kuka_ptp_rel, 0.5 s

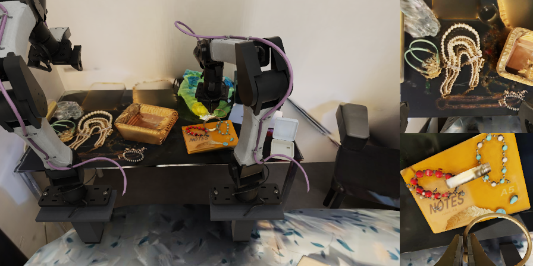R joints 20 84 66 -62 3 31, 269 -156 155, 18 1 -98, -18 -98 -5, 4. L joints 13 74 90 -78 5 10, 275 296 315, 46 1 -89, 2 -100 0, 90. Camera -490 -121 713, 75 1 -66, 0 -100 -1

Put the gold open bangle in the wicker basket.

R: PTP_REL {A1 7.87, A2 9.39, A3 9.72, A4 -1.06, A5 -0.31, A6 5.27}
R: GRIP(0.0)
